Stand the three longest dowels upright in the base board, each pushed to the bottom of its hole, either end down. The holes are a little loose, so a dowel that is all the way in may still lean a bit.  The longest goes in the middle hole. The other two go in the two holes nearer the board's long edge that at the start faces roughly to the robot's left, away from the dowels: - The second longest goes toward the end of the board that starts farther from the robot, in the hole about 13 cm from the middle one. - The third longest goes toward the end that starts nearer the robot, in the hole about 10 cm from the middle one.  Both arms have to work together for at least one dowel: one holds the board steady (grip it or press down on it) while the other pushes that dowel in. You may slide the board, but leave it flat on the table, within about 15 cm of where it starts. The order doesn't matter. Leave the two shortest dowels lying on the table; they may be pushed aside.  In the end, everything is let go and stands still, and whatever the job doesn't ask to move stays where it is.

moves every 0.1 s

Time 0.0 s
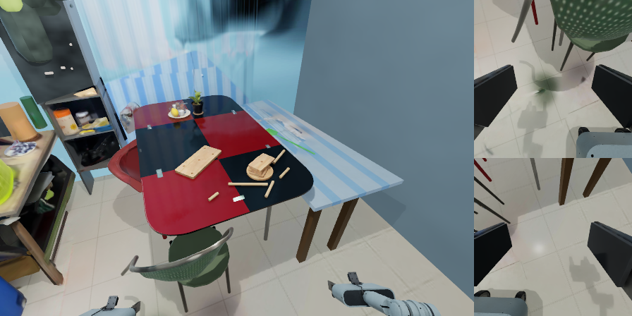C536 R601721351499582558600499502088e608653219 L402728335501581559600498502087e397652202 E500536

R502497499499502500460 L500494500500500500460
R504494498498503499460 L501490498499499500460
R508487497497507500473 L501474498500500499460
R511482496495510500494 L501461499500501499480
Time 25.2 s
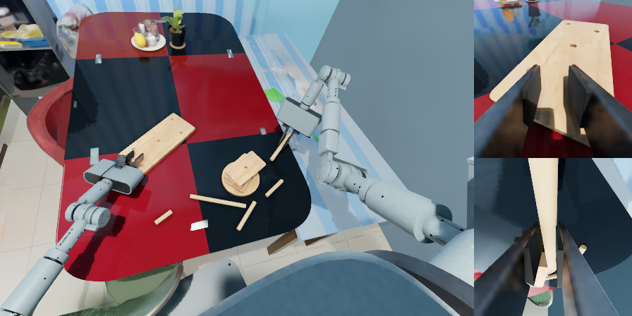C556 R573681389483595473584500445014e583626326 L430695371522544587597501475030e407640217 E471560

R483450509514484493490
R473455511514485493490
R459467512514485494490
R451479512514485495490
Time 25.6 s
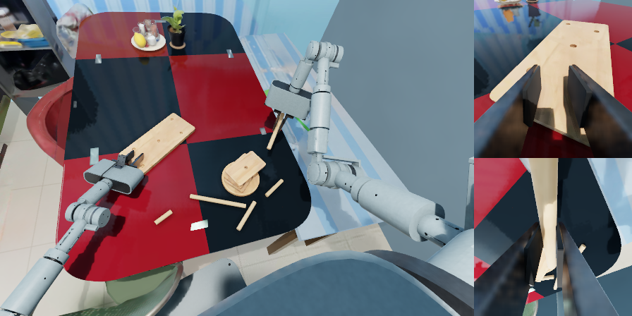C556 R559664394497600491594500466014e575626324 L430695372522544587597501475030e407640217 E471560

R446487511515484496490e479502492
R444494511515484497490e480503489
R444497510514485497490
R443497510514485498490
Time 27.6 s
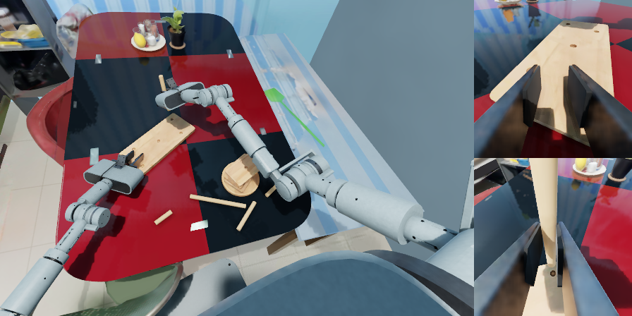C556 R451666427447558562576500565014e552626314 L430695372522543587597501475030e407640217 E471560

R502521498e497503492
R503513498
R501505499 L500502499
hold
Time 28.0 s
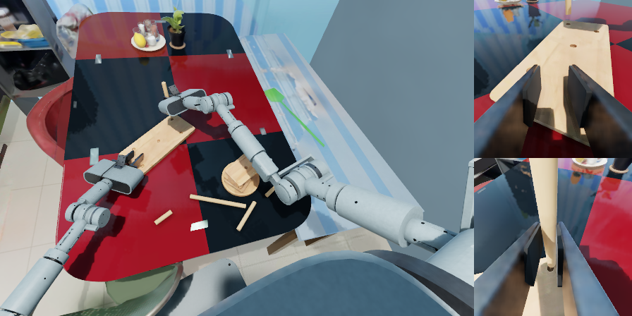C556 R452672427448559562576500565014e552627312 L430695372522543587597501475030e407640217 E471560

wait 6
R500503498
R500505497
R499505496
R500506495 L500502499
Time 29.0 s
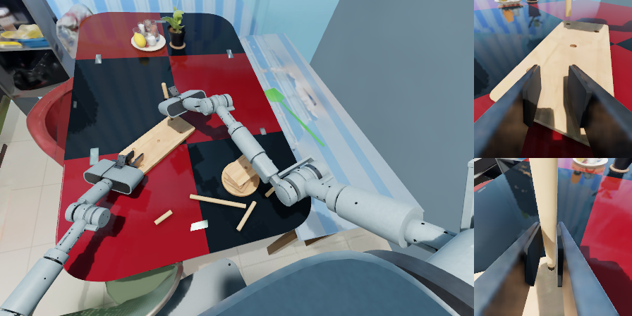C556 R452673426448559562576500565014e552627312 L430695372522543587597501475030e407640217 E471560

R501507497 L500502499
R502508499
R502507500
R502506500
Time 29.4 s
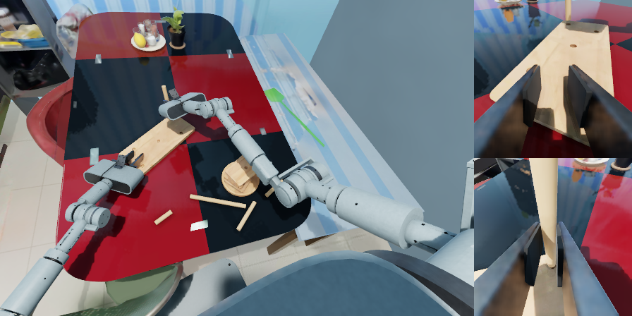C556 R452675425447558562576500565014e552628311 L430695372522543587597501475030e407640217 E471560

R501506500
R501506500e495500496
R500506500e495500496
R499507499
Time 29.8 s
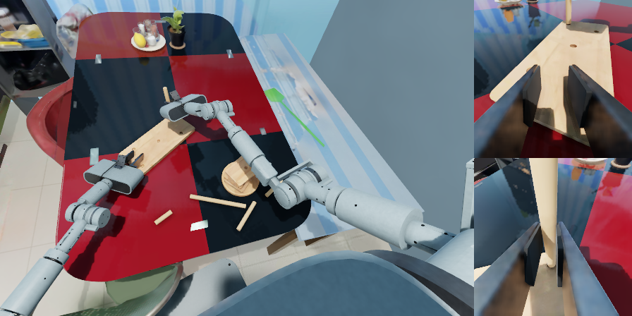C556 R453677426447558562576500565014e552628310 L430695372522543587597501475030e407640217 E471560

R500506499500499501490
R501506500
R502505498503501503490
R503503496505500505490
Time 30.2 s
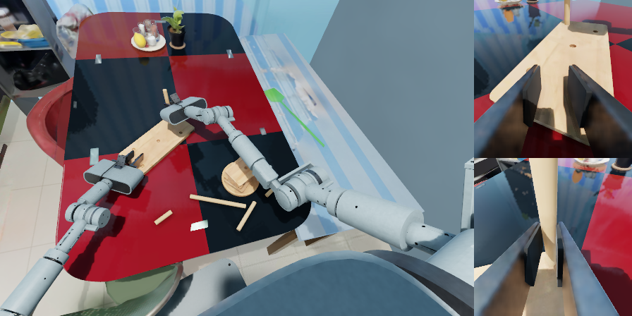C556 R452679425445554564576500566014e553629309 L430695372522543587597501475030e407640217 E471560

R505506494505500505490 L500501500
R506505495505501505490e510511487
R504506494504500503490
R503506496502500502490
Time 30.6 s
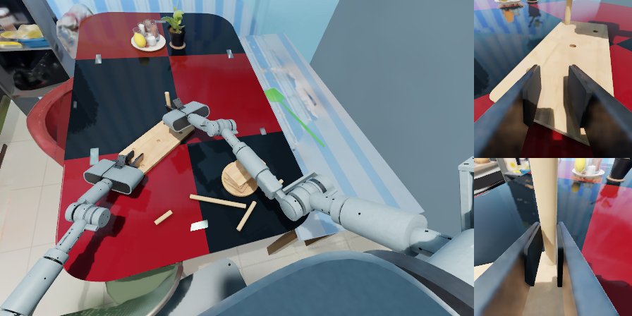C556 R454679423442545568576500565014e557633305 L430695372522543587597501475030e407640218 E471560

R502503498
R501502499
R501502499 L500501499
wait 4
R500500500500500501531
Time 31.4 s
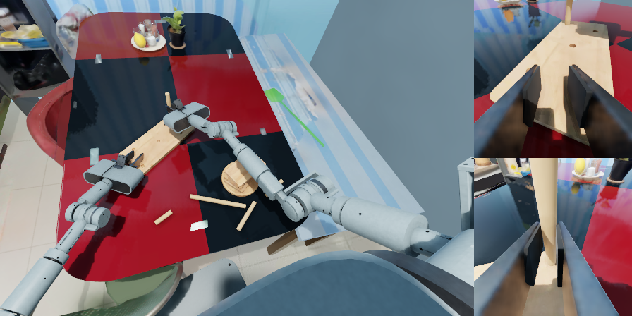C556 R454679423441545568576500566019e558634304 L430695372522544587597501475030e407640217 E471560

R500499500500500500531
R500499499500500499522
R500497500
R505497496 L500497499
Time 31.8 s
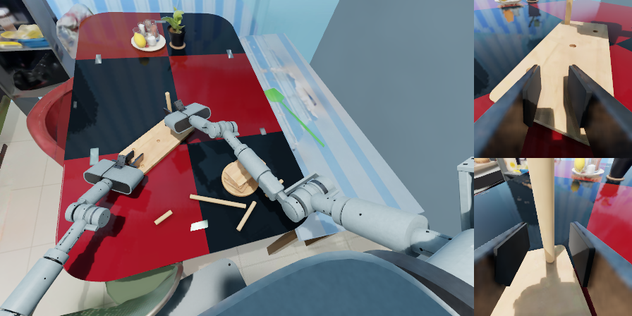C556 R455680422442546567576500565045e559635303 L430695371522544587597501475030e407640217 E471560

R508496491 L500493499
R518494479499499500500 L498485497500502500500
R527490470499498499500 L497477495501504499500
R530488466495491494500 L489479485501506500500
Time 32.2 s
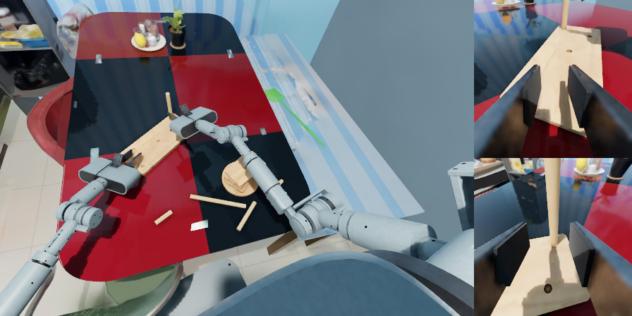C556 R461677414441547566574500567045e564640295 L430690369525544586596501472030e402640215 E471560

R530485465490483490500 L482485476500507500500
R530485468491481488500 L478493471500507500500
R529492469493482488500 L477498470500508501500
R529496466493481487500 L476500469500508501500e434467489
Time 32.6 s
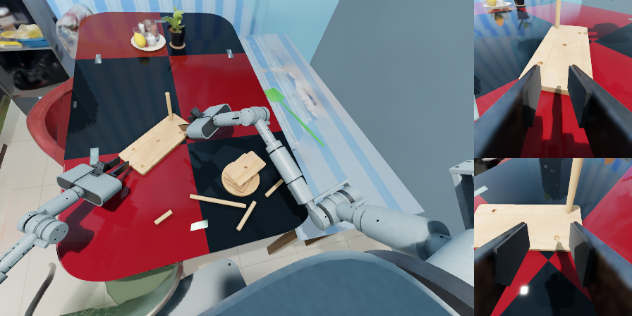C556 R475673395436568536551501586045e580640302 L421686356536544582592500460030e374631209 E471560

R529498465494481486500 L475499470500508501500
R528499466495481486500 L479500474500506501500
R528500465496481485500 L481499480500505501500
R528500466497481485500 L489500486500503500500
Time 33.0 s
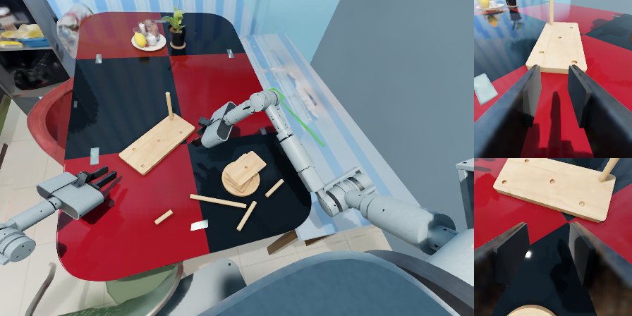C556 R487674378446583512524501597045e587637310 L414686347543543579588501452030e354617208 E471560

R527500466498481485500 L491499493500502501500
R527500466499481484500 L497500496
R527501465500481484500
R526500466502481485500
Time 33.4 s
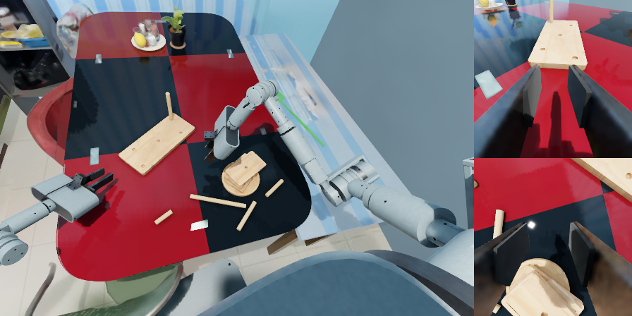C557 R499674362467594497495501600045e589635316 L413686345544544578587501451030e351613209 E471560

R527500464503480485500
R527501465503481485500
R527501465504481485500e498502498
R527501464506480485500e498504495
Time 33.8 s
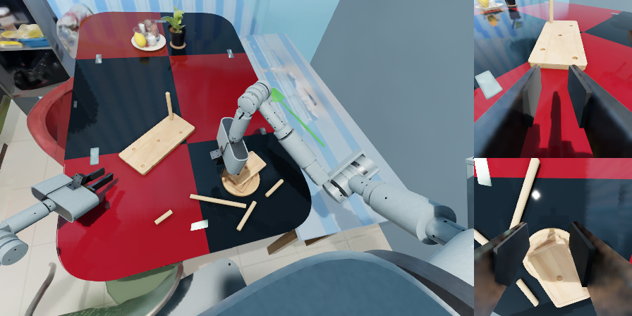C557 R512674347491600496467501594045e590634318 L413686345544544578587501451030e351613209 E471560

R525502463507480486500
R525502465508481487500
R527501464508481486500
R527501464509480487500
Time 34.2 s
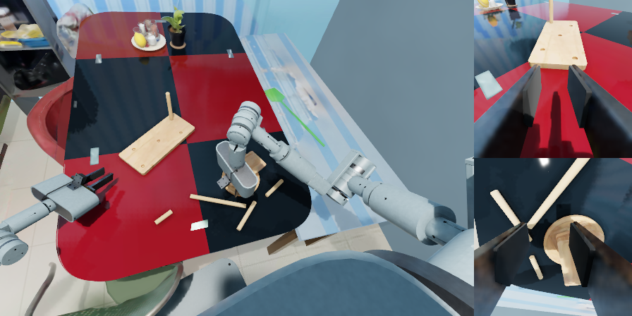C557 R523675331512599508441501581045e592635316 L413686345544544578587501451030e351613209 E471560

R526501464510480488500
R526505465511481489500e506508488
R525508465512480490500e508509485
R517517475510483492500
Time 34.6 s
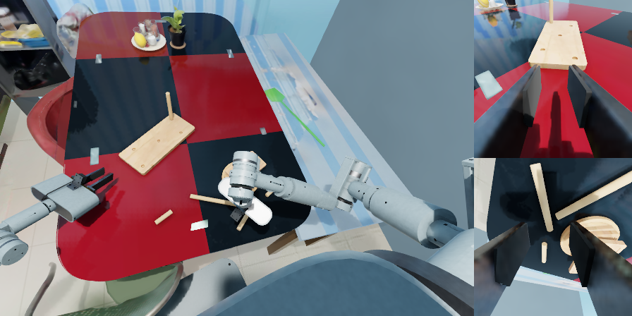C557 R534678317523593529421500561045e595638312 L413686345544544578587501451030e351613209 E471560

R509525487508487494500
R504520495505493497500
R501514498502497499500e506507485
R500507500e504506486
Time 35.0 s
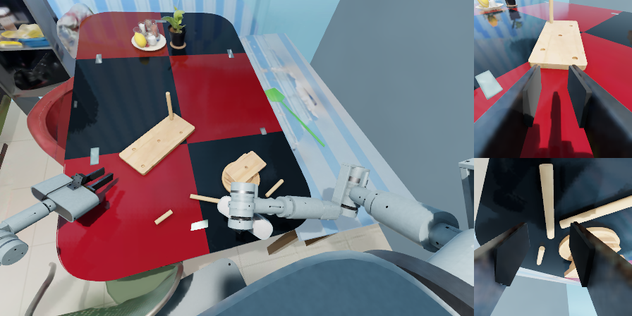C557 R536685315523590538415499553045e597639309 L413686345544544578587501451030e351613209 E471560

R501503498
hold
hold
R499503500
R499507500
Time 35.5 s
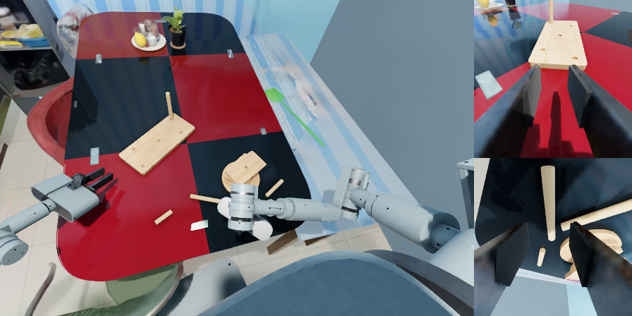C557 R535686315523590538415499553045e598640307 L413686345544544578587501451030e351613209 E471560

R500515500
R500522500e507507482
R500523500e507508478
R501522498499500499500
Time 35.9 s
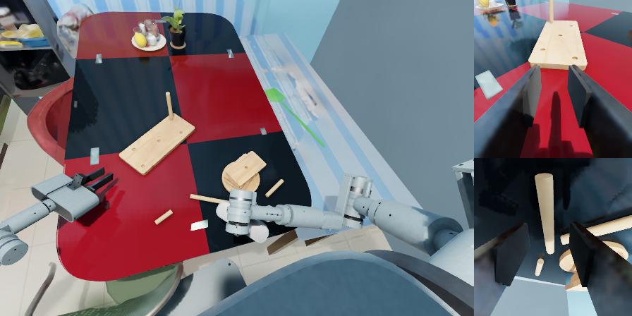C557 R535694315523590538415499553045e600642302 L413686345544544578587501451030e351613209 E471560

R501517498
R501513499
R501509500e504505484
R501505500e503506482
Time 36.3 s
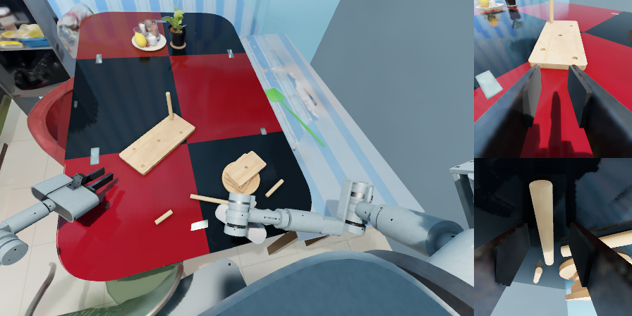C556 R535699315523590538415500552045e602643298 L413686345544544578587501451030e351613209 E471560

R501503498
hold
hold
hold
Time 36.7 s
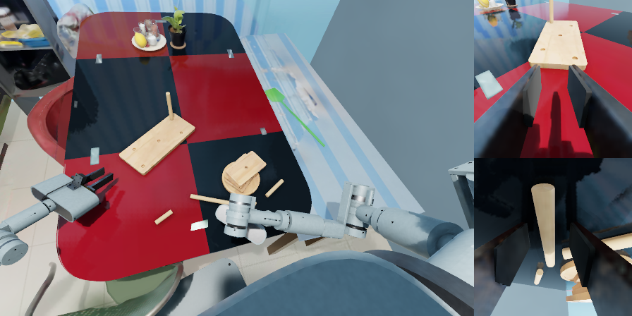C557 R535700315523590537415500553045e602644296 L413686345544544578587501451030e351613209 E471560

R500500499500500500460
R500500500500500500460
R500500500500500500473
R500500500500500500487
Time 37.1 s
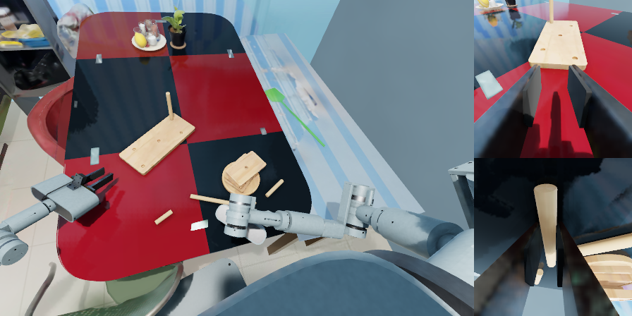C557 R535700315523590537415500553014e602644296 L413686345544544578587501451030e351613209 E471560

R500500500500500500487
R500500500500500500487
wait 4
R500494499
R500488499
R499473499497504502490
R499461499494507504490
